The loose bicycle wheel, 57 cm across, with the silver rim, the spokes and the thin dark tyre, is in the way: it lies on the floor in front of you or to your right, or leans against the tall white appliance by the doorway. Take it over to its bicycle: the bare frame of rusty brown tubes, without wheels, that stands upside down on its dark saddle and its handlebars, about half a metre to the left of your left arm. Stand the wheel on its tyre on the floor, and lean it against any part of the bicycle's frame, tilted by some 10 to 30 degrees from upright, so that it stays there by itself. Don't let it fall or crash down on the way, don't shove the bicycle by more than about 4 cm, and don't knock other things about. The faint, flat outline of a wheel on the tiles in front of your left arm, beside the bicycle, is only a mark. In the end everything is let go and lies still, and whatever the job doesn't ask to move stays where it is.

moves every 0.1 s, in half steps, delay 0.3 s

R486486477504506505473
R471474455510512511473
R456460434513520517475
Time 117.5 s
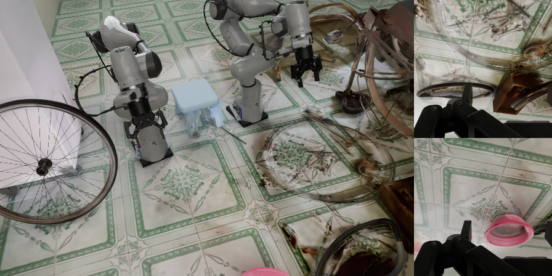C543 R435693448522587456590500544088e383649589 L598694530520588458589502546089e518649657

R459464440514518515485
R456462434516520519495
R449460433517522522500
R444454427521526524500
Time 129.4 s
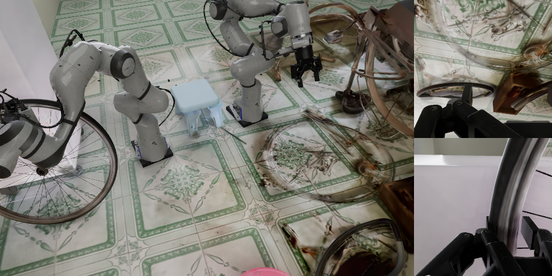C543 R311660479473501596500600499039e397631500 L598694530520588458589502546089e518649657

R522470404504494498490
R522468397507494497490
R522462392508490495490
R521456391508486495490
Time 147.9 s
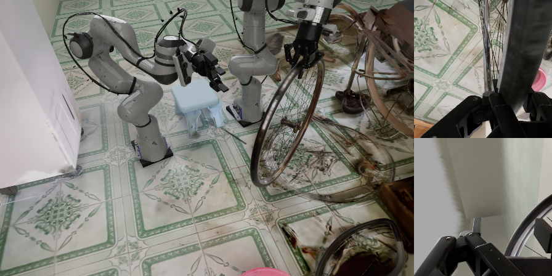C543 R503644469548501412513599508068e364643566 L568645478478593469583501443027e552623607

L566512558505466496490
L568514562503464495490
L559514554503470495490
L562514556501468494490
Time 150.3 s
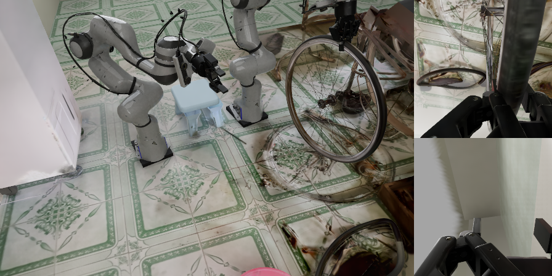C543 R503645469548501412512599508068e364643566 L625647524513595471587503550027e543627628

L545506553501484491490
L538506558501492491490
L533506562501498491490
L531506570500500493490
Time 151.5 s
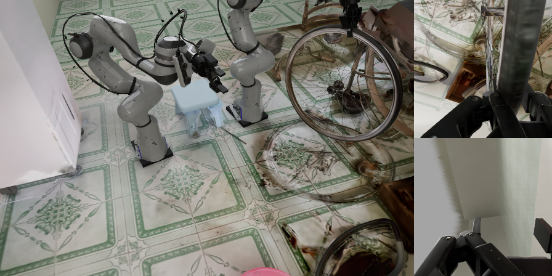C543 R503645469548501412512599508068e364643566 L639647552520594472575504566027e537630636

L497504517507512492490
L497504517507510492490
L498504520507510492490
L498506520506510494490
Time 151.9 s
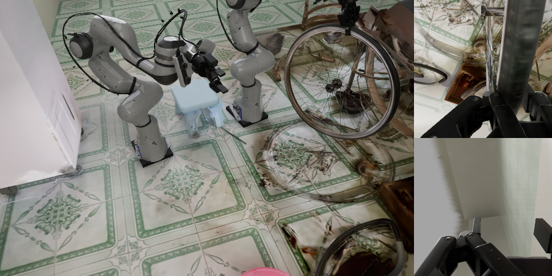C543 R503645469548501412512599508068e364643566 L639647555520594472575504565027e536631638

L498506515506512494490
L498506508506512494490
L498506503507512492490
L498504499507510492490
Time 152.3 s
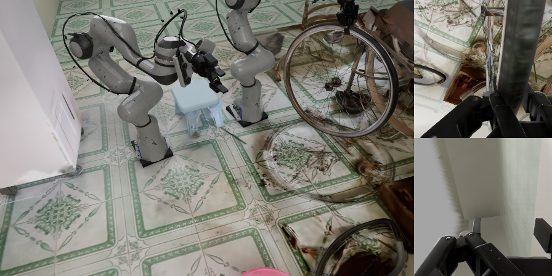C543 R503645469548501412512599508068e364643566 L638647558519594472575504566027e535632639

L499504497507510492490
L499504497507510492490
L498502496504508493490
L499500495503506495490
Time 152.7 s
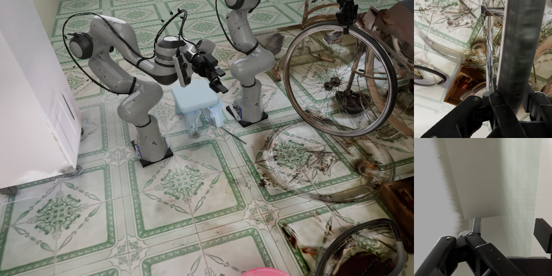C543 R503645469548501412512599508068e364643566 L638647559519594472576503565027e535632640

L499498495
L500498496
L502498497
L504500498
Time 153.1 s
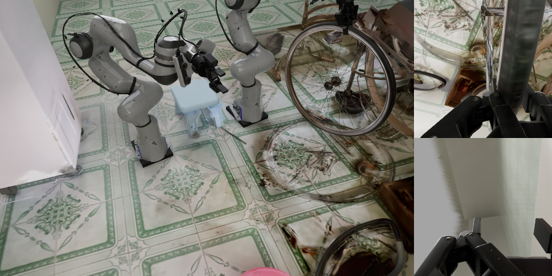C543 R503645469548501412512599508068e364643566 L638648558520594474578500562027e535632640

L505500499
L505500499
L504500498
hold
hold
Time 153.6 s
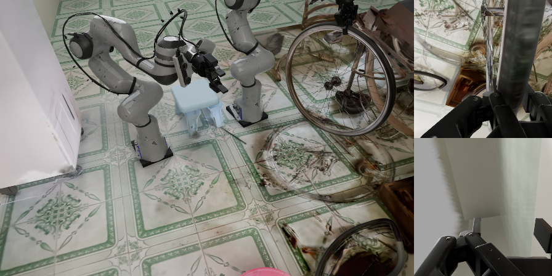C543 R503645469548501412512599508068e364643566 L638648558521594473579500562027e535632640

hold
hold
hold
L501516505
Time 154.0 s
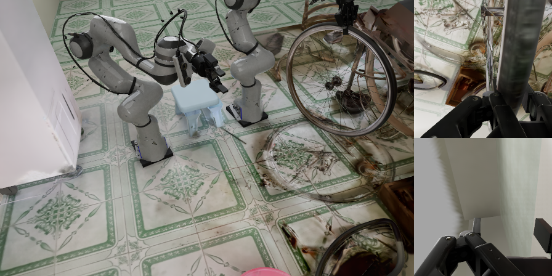C543 R503645469548501412512599508068e364643566 L638648558521594473579500562027e534632640

L504534509501500503490
L504550509
L503558511
L501554510
L498544508
L503526514496500502490
L510512518
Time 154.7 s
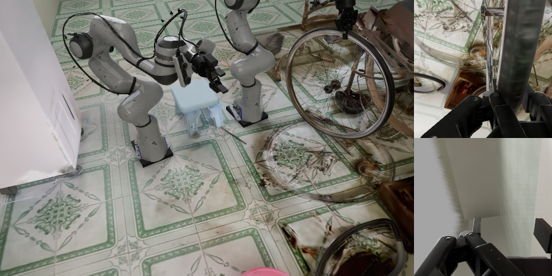C543 R503645469548501412512599508068e364643566 L639656559520595474578501562027e534633641

L532504536492500509490
L551504547490502513490
L568506557487502518490
L576508557486504520490
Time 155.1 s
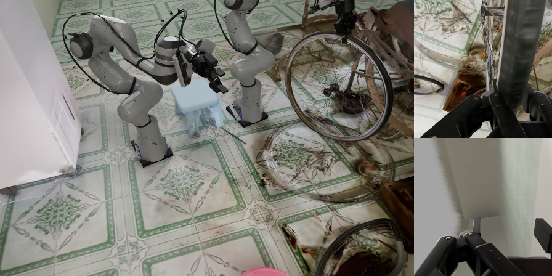C543 R503645469548501412512599508068e364643566 L640658561520594473578502563027e534634643

L572510548488504521490
L569512544489504522490
L566514542490506524490
L561514539492506525490
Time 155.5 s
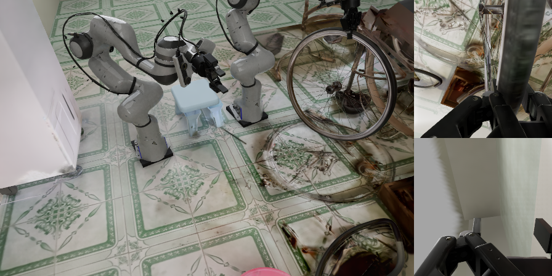C543 R503645469548501412512599508068e364643566 L652659571515592465577511563027e538633643

L560516540492506525490
L553516536493506524490
L544514528494506522490
L533512522495506520490
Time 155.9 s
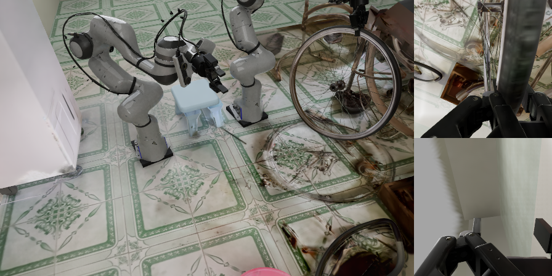C543 R503645469548501412512599508068e364643566 L663661580508591459576521562027e547632640

L525510517496504519490
L518508513497504517490
L510506511498504515490
L501502505499504513490
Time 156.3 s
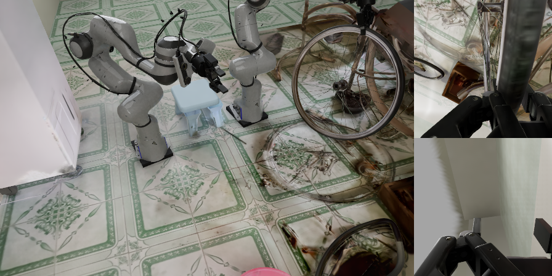C543 R503645469548501412512599508068e364643566 L671664585503589455575528560027e554630636

L498502503499504513490
L497502505499504513490
L496502507499502513490
L496502507499502513490
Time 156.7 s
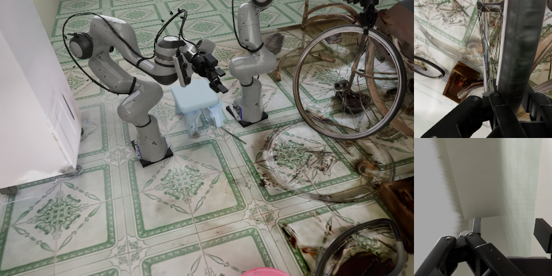C543 R503645469548501412512599508068e364643566 L675665587500588453575531559027e559630634

L494500506499502513490
L491500504500502512490
L487498502499502509490
L489498503499502509490
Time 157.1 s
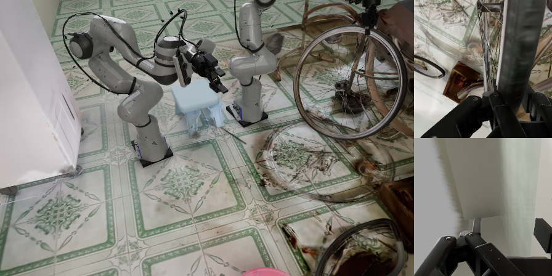C543 R503645469548501412512599508068e364643566 L677666588498588453574533559027e562630633

L489498503498502508490
L489498503498502508490
L489498503499502506490
L489498503
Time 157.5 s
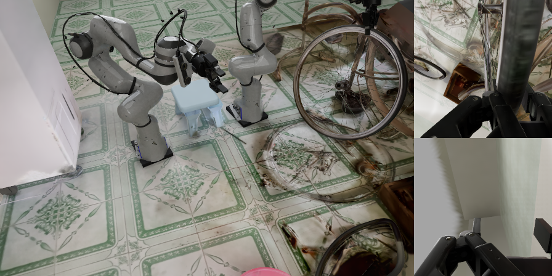C543 R503645469548501412512599508068e364643566 L677666588496588453574534558027e563630631

L489498503
L490498501
L491498499
L493498496
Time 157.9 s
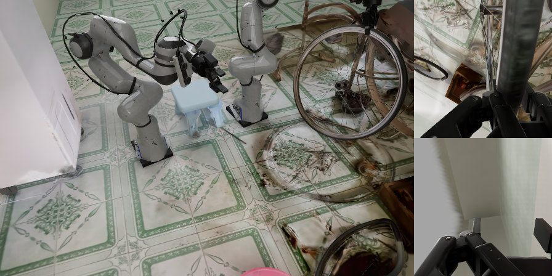C543 R503645469548501412512599508068e364643566 L676666589495588453574535558027e563629630

L496498495
L497498493
L497498493
L497498493
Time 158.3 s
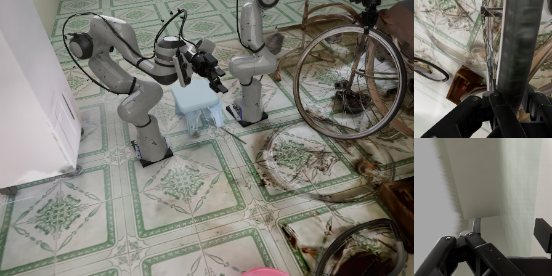C543 R503645469548501412512599508068e364643566 L676666590494588453573536558027e564629630

L497498493
L499498495
L498500496
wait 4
L500508500
L502516501500500500490
L502516501500500500540
L503516499500500500540
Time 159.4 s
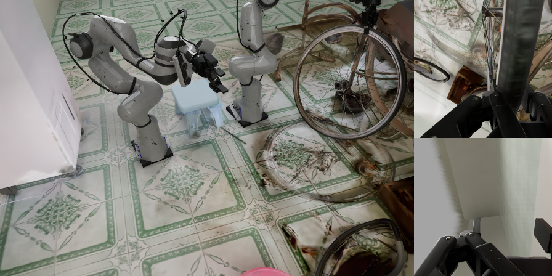C543 R503645469548501412512599508068e364643566 L675665589494588453574536557027e563629630

L503516499501502498540
L502524501504502500536
L501534503506502501527
L501542505508502502519
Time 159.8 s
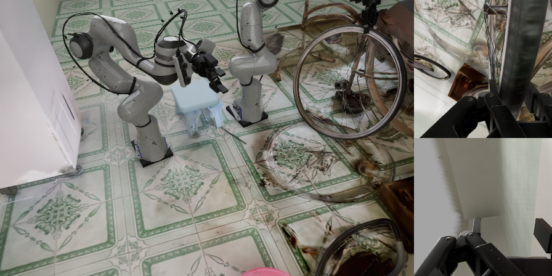C543 R503645469548501412512599508068e364643566 L676663588495587451574537557045e563630631

L501542505508502502510
L502538508508502502500
L506530510507500500500
L507518511505500499500
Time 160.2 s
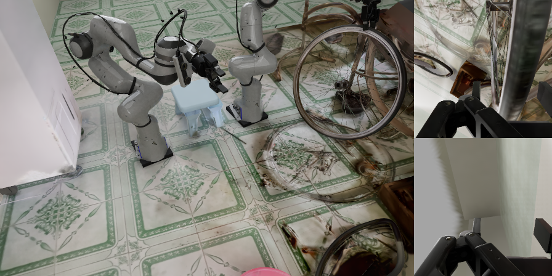C543 R503645469548501412512599508068e364643566 L675664588493587450573538556072e563630631

L507508509
L505502508
L502498504
hold
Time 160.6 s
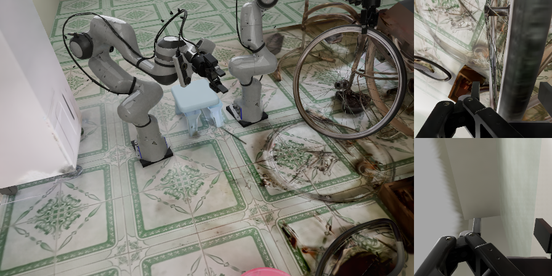C543 R503645469548501412512599508068e364643566 L675668588493587452573537557072e563630631

L502496501
L501478510
L503462518
L503436530
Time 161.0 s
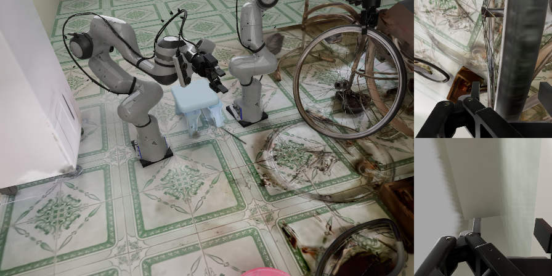C543 R503645469548501412512599508068e364643566 L676668589493588453574536557072e563630631

L499418537
L496406542
L497400545
L494426529
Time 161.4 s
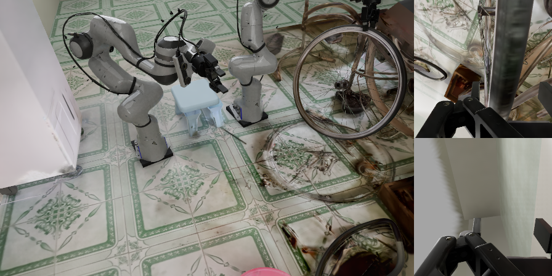C543 R503645469548501412512599508068e364643566 L678661594496588453574535558072e566630630

L492454514
L490480501496502507500
L489494498495502509500
L489498498495500509500
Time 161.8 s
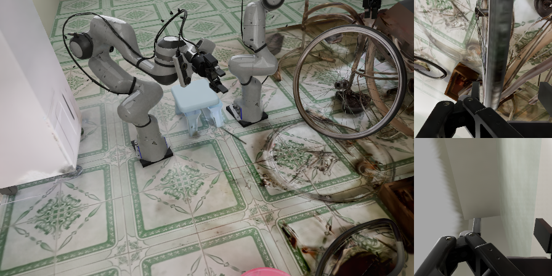C543 R503645469548501412512599508068e364643566 L678650599497589455575532558072e570631630

L489498498495500509500
L492498498494500506500
L495498497495500504500
hold
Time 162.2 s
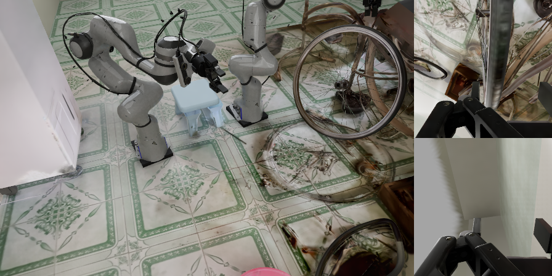C543 R503645469548501412512599508068e364643566 L677650599495589455574533558072e571632630

hold
hold
hold
hold
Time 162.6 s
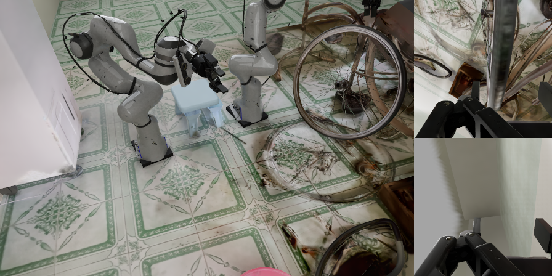C543 R503645469548501412512599508068e364643566 L677650598493588452574537557072e572633632

hold
hold
hold
hold
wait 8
